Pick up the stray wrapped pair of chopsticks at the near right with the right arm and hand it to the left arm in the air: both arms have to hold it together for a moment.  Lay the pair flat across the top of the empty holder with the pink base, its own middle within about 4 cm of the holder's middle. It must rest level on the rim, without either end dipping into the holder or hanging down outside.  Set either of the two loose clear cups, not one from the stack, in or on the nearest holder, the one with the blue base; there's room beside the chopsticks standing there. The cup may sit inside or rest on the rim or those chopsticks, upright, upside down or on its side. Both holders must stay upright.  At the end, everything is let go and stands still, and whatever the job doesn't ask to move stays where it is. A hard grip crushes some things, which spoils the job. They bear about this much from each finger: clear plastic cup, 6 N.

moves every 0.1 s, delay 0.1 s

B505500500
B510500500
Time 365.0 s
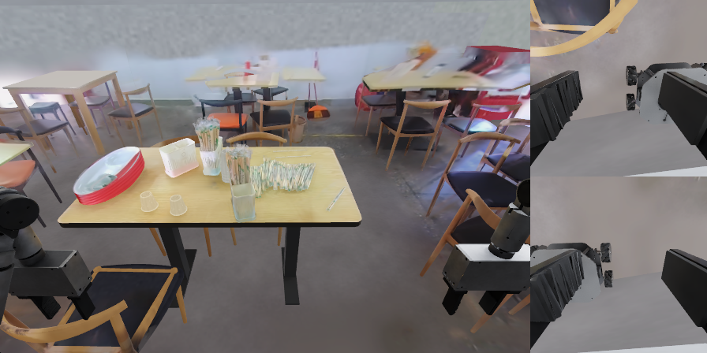C534 R613641326500600491600500500072e621619287 L393641322503600492600497497072e387620285 E500534

B515501500
B518501500
B519501500
B519501500
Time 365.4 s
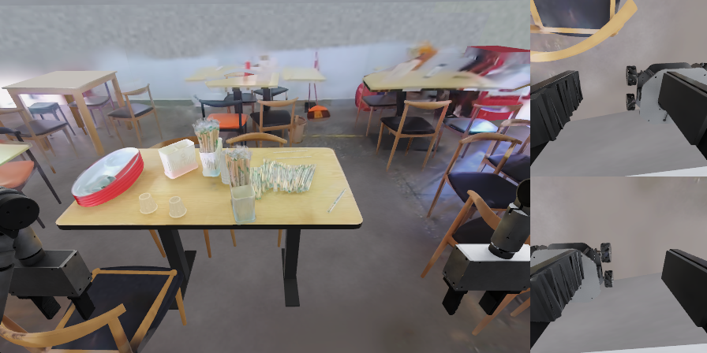C534 R609641324500600491600500496072e615618285 L388640329502600492600497493072e381620292 E500534

B519501500
B519502500
B519502500
B519502500
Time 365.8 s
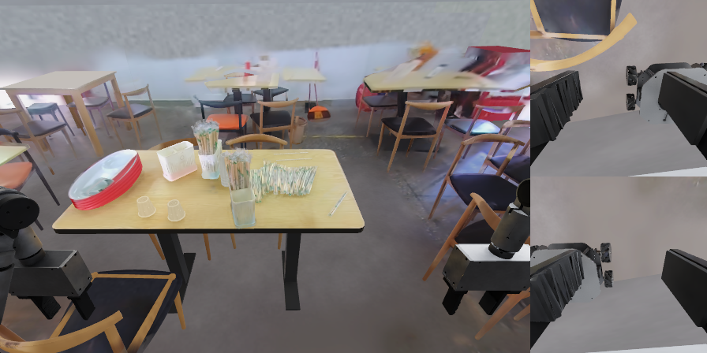C535 R609643324500600491600500498072e616621285 L389643324503600492600497496072e383623286 E500534

B519502500
B519501500
B519501500
B519501500
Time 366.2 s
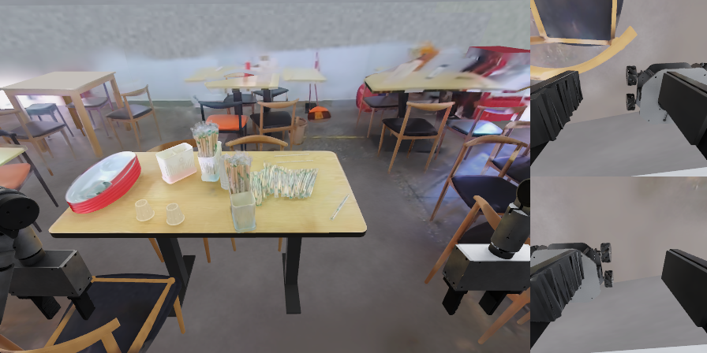C534 R611643325500600491600500498072e618621286 L390643325503600492600497496072e384623287 E500534

B519502500
B519502500
B519502500
B519502500
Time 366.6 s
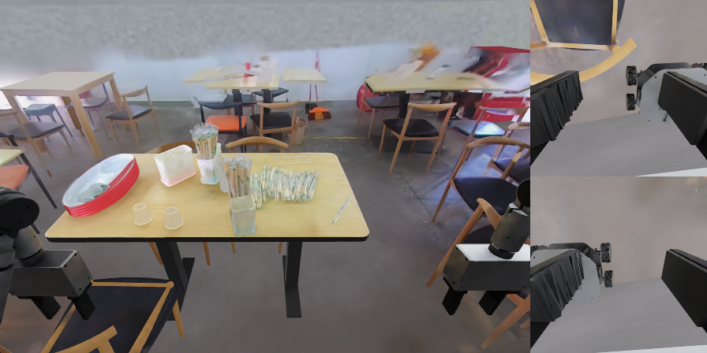C534 R609642329500600491600500500072e616620290 L388642326503600492600497497072e383622289 E500534

B519501500
B519501500
B519501500
B518502500
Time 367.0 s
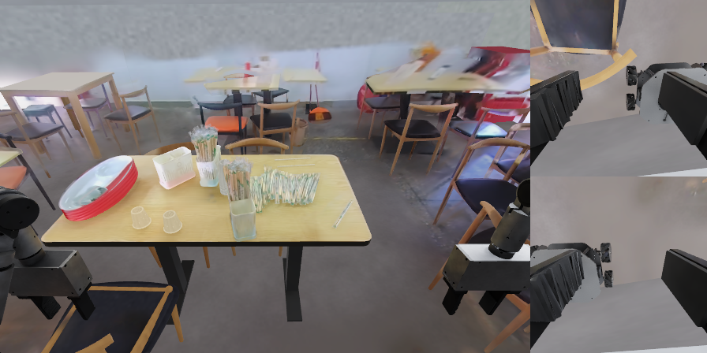C534 R613640325500600491600500499072e620618286 L393640324503600492600497496072e387620287 E500534

B518502500
B518502500
B519501500
B519501500
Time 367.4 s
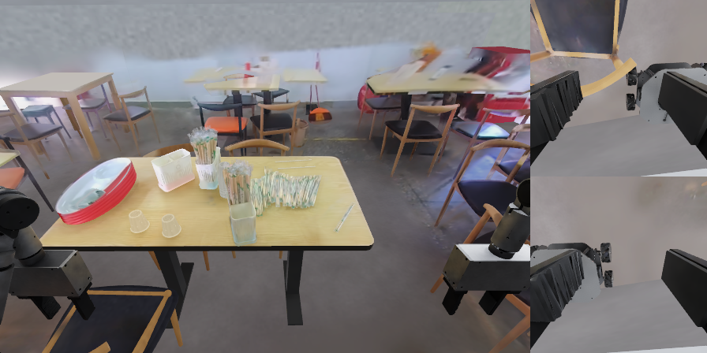C534 R611641328500600491600500500072e618618290 L390640325503600492600497497072e385620287 E500534

B519501500
B519502500
B519502500
B519502500
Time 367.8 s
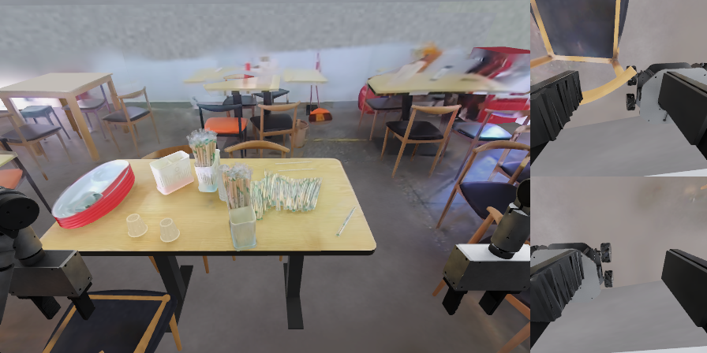C534 R612639331500600491600500499072e620617293 L392639329503600492600497497072e386619292 E500534

B519502500
B519501500
B519501500
B519501500
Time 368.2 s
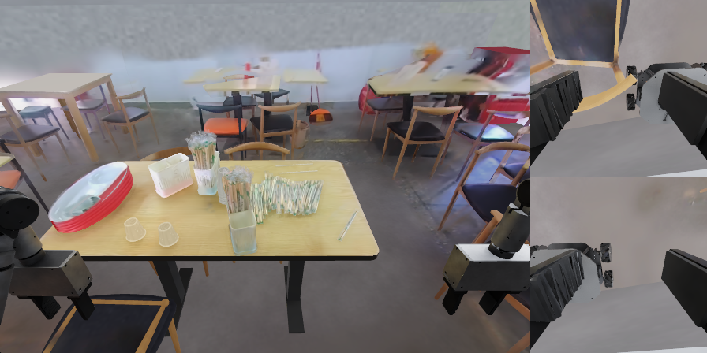C534 R612639326500600491600500499072e619617287 L391639325503600492600497496072e385619288 E500534

B519502500
B519502500
B519502500
B519502500
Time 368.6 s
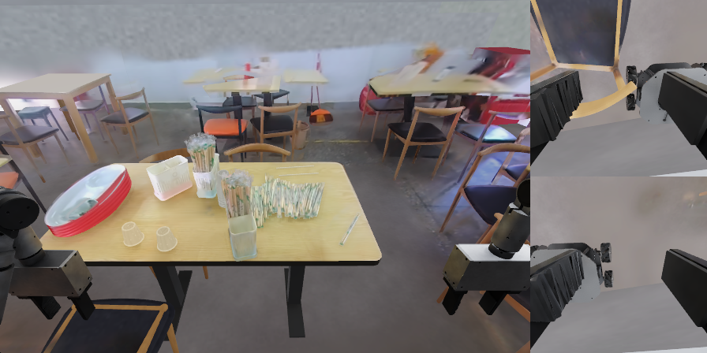C534 R613644323500600491600500499072e620621285 L392643322503600492600497496072e386623284 E500534

B519501500
B519501500
B519501500
B519502500
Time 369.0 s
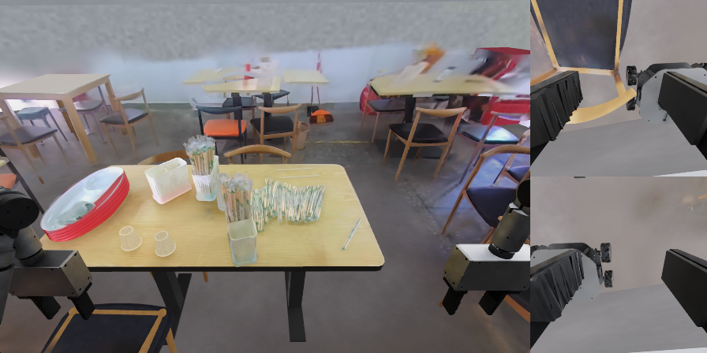C533 R611640328500600491600500499072e618617290 L391639328503600492600497496072e385619291 E500534

B519502500
B519502500
B519502500
B519501500
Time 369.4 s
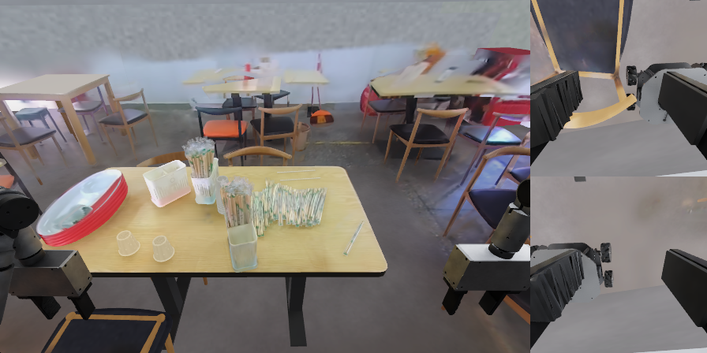C534 R612639326500600491600500498072e618617288 L391639327503600492600497495072e385619289 E500534

B519501500
B519501500
B519502500
B519502500
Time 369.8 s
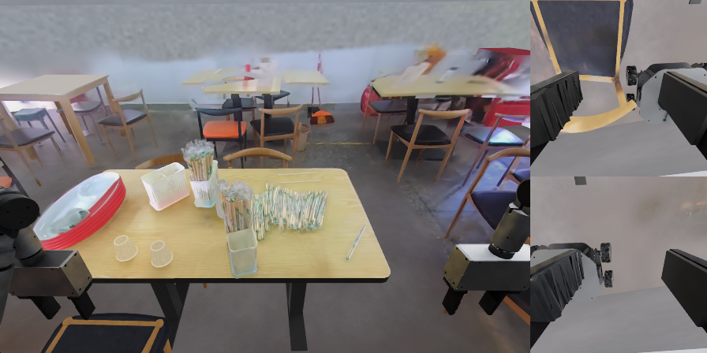C534 R611642327500600491600500500072e619619289 L390642325503600492600497497072e385621287 E500534

B519502500
B519502500
B519501500
B519501500
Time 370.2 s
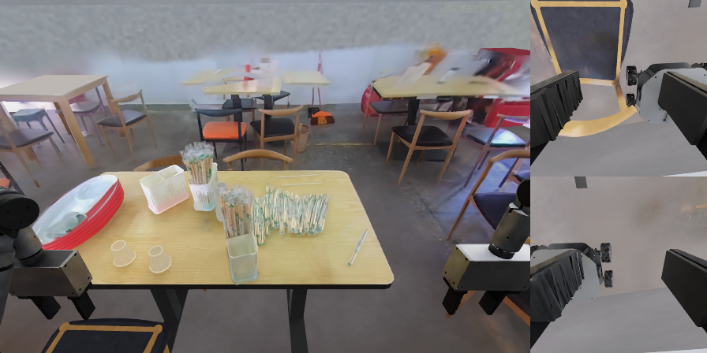C534 R612641327500600491600500499072e619619288 L391641325503600492600497496072e385621287 E500534

B519501500
B519502500
B519502500
B519502500
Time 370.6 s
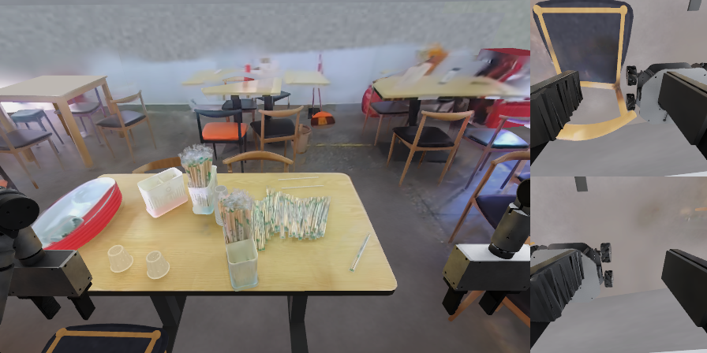C534 R611643326500600491600500498072e617620288 L390642327503600492600497495072e384622290 E500534

B519502500
B519501500
B519501500
B519501500
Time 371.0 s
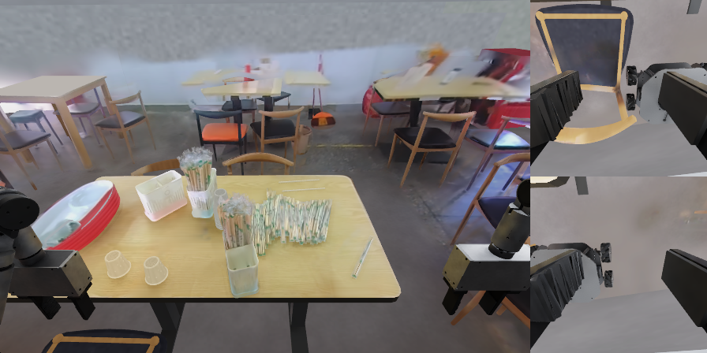C535 R617641323500600491600500499072e624618284 L396641322503600492600497496072e390620284 E500534

B519502500
B519502500
B518502500
B519501500
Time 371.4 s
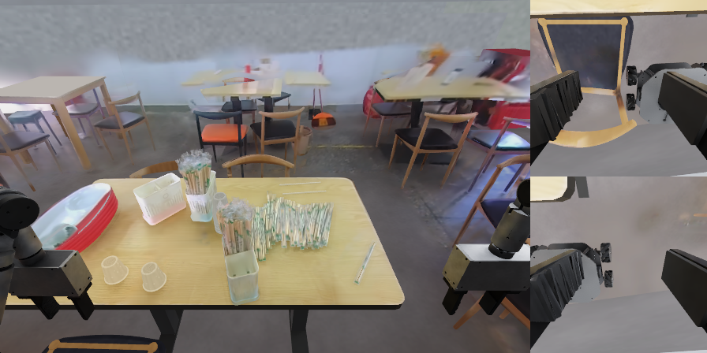C534 R610643324500600491600500498072e616621285 L389643326503600492600497495072e383622288 E500534

B519501500
B519501500
B519502500
B519502500
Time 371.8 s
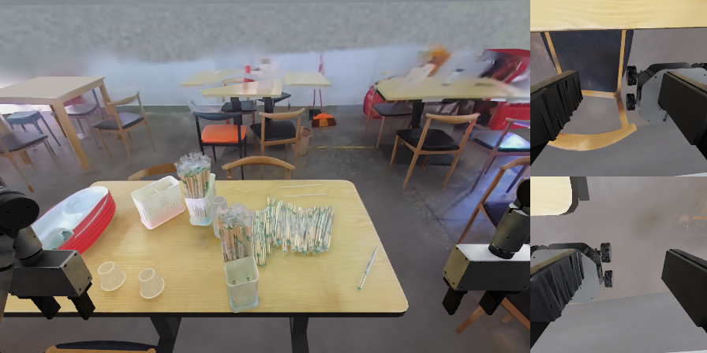C534 R611643327500600491600500499072e618620288 L390642326503600492600497496072e384622288 E500534

B519502500
B519502500
B519501500
B519501500
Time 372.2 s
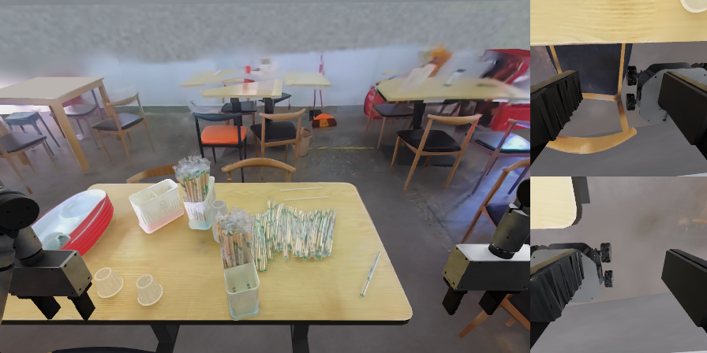C534 R612641328500600491600500499072e619619290 L392641327503600492600497496072e386621289 E500534

B519501500
B519502500
B519502500
B519502500
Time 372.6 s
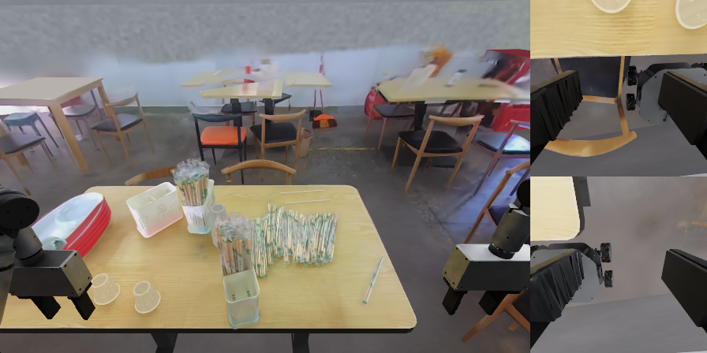C534 R611642328500600491600500500072e619619290 L390641324503600492600497497072e385621286 E500534

B519502500
B519501500
B519501500
B514501500
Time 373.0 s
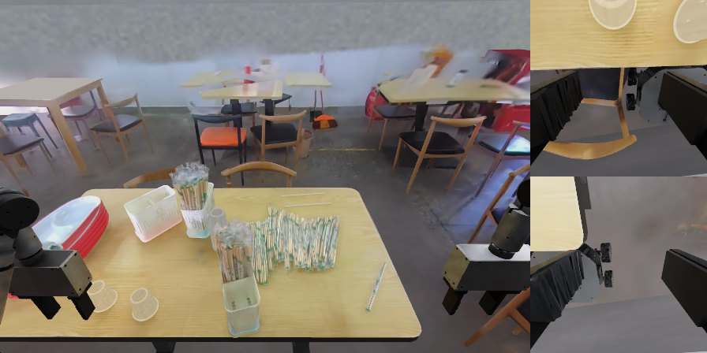C534 R611643326500600491600500499072e618620287 L390642324503600492600497497072e385622286 E500534

B509501500
hold
hold
hold
